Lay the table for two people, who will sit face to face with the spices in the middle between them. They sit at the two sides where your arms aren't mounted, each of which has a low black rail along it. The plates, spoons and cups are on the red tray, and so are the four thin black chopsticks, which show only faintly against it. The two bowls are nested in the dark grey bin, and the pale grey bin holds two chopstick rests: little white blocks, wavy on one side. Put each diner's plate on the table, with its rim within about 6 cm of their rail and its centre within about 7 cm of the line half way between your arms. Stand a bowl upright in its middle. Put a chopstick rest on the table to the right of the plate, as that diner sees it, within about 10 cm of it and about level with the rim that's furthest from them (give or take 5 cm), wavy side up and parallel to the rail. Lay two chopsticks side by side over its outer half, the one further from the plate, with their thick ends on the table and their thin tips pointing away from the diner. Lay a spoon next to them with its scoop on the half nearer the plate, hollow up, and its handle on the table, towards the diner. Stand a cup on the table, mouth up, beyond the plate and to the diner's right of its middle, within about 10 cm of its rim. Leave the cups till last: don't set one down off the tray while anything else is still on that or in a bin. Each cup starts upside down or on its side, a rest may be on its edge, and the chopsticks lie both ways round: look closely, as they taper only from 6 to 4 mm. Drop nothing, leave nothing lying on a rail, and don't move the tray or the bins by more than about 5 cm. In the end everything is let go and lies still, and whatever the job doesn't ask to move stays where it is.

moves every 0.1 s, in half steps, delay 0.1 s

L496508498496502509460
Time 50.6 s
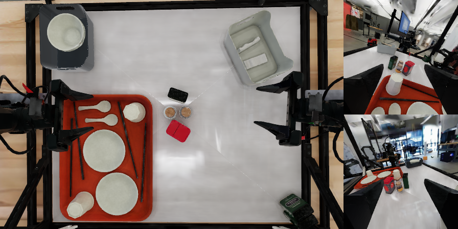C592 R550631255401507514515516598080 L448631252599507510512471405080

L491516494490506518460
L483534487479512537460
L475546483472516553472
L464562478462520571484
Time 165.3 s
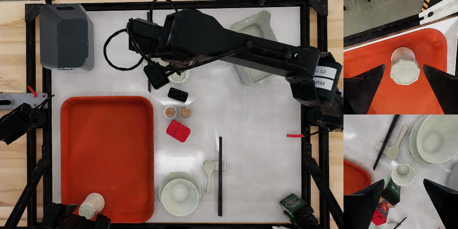C592 R502648282496600502586503551077 L432663176499600500404499526074

L500502500500500500460
L500500500500500500460
L500500500500500500460
L500500500500500500460
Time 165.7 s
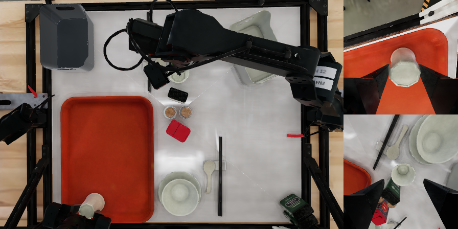C592 R502648282496600502586503551077 L432664175499600500404499527055

L500500500500500500460
R497494488498500508500 L500494500
R491490475497500518500 L500488500
R482476442494498539500 L502472503500498496490
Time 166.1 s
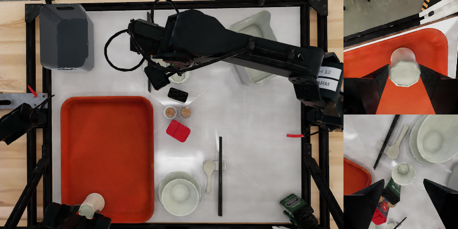C592 R502648281493600501586506551077 L432663176498600500404498527055

R478466417491498558500 L505462508500498493490
R472456392488498574500 L524452527503498472490
R469450380487496584500 L542446544507498451490
R470448377487496584500 L565442573510494425490
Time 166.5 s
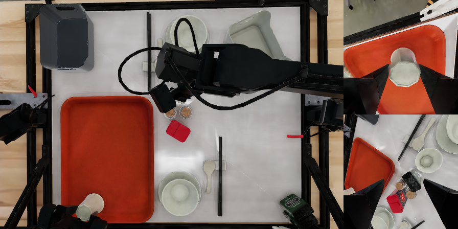C592 R497641263453588495575543551077 L435655179511599502404510526055

R471450379487498584500 L579438587510494408490
R474452384486498580500 L584438596512494403490
R478456391487498577500 L580438593512494403490
R481460403489500569500 L571444583509496414490
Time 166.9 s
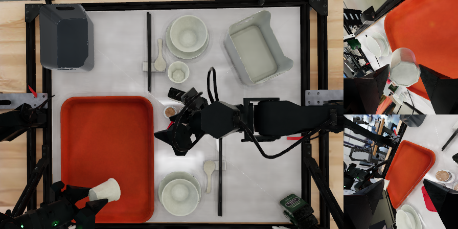C592 R491632239413547487537581546077 L450643196566574509427562527055

R485466413490500563500 L561448575507496422490
R490476440495500544500 L550456561507498436490
R495484463497500528500 L540462553506498446490
R496494486498502511500 L533468545504498455490
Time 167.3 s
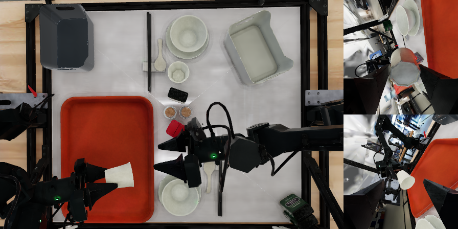C592 R488625224402511485504591541077 L463634209594532513466589531055

R500500496 L531470542504498457490
L528474537504500462490
L525476532504500465490
L517482523501500476490
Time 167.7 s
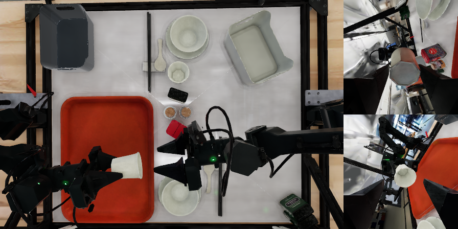C592 R488626222401508485501591541077 L469628217599503514492594534055

L511488514501500483490
L506496506501500494490
L502498503
hold
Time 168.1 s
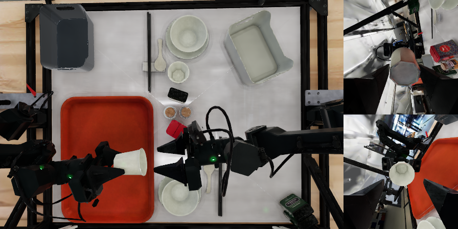C592 R488625222401508485501591541077 L471626220599494514501594534054

hold
hold
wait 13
R493500500
R487500499
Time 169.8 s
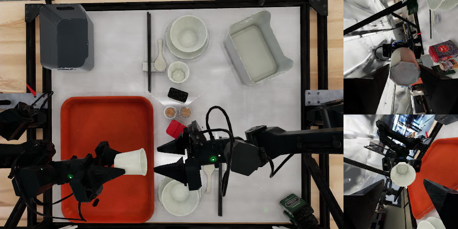C592 R488625222401508486501591541077 L471626220599494514501594534054

R475502497
R465502494
R461500494499498503500
R461502494
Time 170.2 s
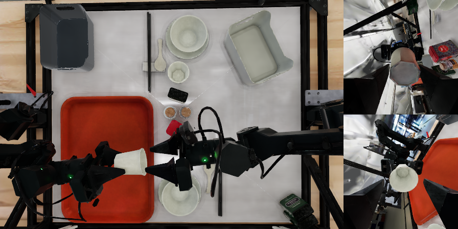C592 R482625222401508486501591541077 L471626220599494514501594534054

R471504495
R481502496
R492502498500500500460
R497500499500500500460
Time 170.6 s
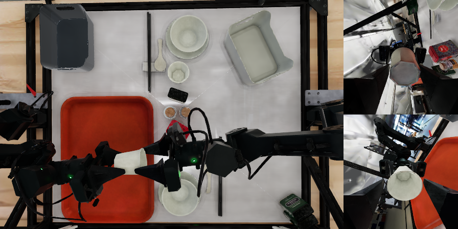C592 R477626221401507486500591541071 L471626220599494514501594534054

R499502498501500497460
R501500497500498500460
R501500497500498500460
R501502497
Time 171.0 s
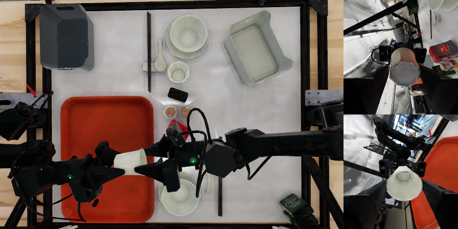C592 R477626221401507486501592540065 L471626219599494514501594534054

hold
hold
hold
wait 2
L500498500500500500521
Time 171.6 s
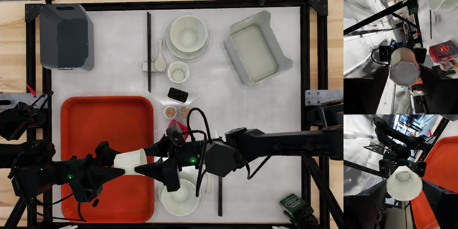C592 R477626221401507485501592540065 L471626219599494513501594534054

L500498500500500500521
R500498500 L500498500500500500519
hold
R506500501 L494500499
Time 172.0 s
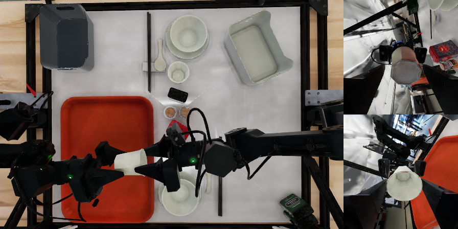C592 R477626221401508485501591540065 L471626220599494514501594534074

R511500502 L489502498
R523504502500500493490 L473506495
R529508501502500485490 L464504495
R537524498504500469490 L453500501487500499500
